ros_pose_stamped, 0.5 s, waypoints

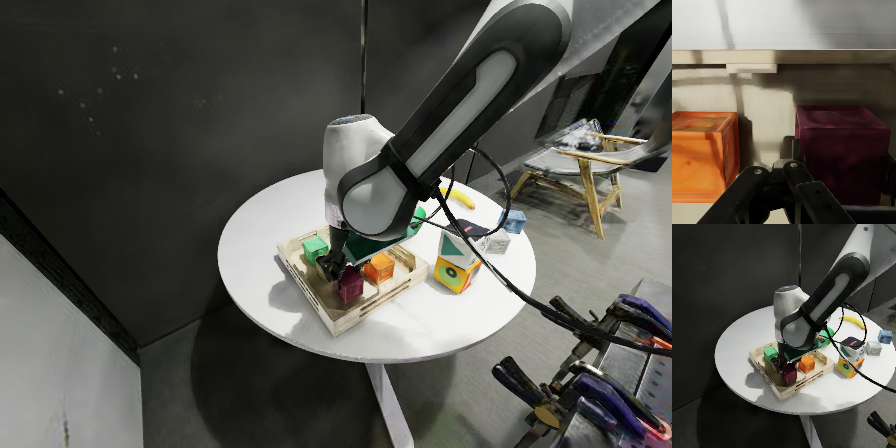R 585 257 54, -1 3 -100, 4 100 3, 49. Camera 277 484 476, 69 -45 -57, -57 -82 -4
pose: {position: {x: 0.5850, y: 0.2567, z: 0.0543}, orientation: {x: -0.018, y: -1.000, z: -0.017, w: 0.006}}
gripper: {position: 0.0490}

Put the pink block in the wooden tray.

pose: {position: {x: 0.5903, y: 0.2542, z: 0.0442}, orientation: {x: -0.023, y: -1.000, z: 0.004, w: 0.000}}
gripper: {position: 0.0094}
